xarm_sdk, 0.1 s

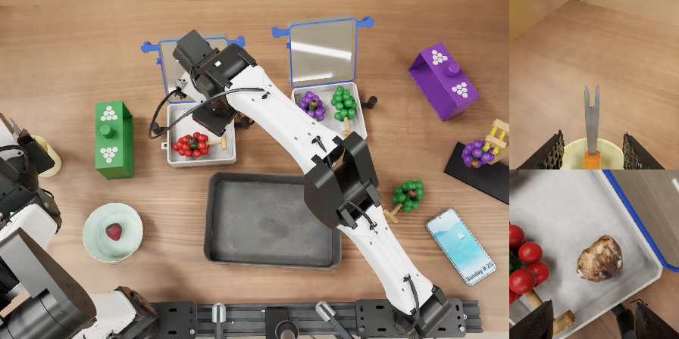R 404 109 80, 14 13 -98, 83 -56 4, 49. L 338 494 132, 79 42 -45, 47 -88 1, 41. Camera 28 34 902, 30 0 -95, -2 -100 -1
right.set_servo_cartesian([404.4, 108.7, 79.9, 177.4, -10.4, 56.7])
right.set_gripper_position(435)
left.set_servo_cartesian([338.1, 494.3, 132.2, 179.3, -63.0, 28.6])
left.set_gripper_position(360)

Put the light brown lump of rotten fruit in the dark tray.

right.set_servo_cartesian([418.4, 112.6, 54.1, 177.3, -10.9, 56.8])
right.set_gripper_position(440)
left.set_servo_cartesian([360.5, 502.4, 126.3, 178.6, -63.4, 31.1])
left.set_gripper_position(354)
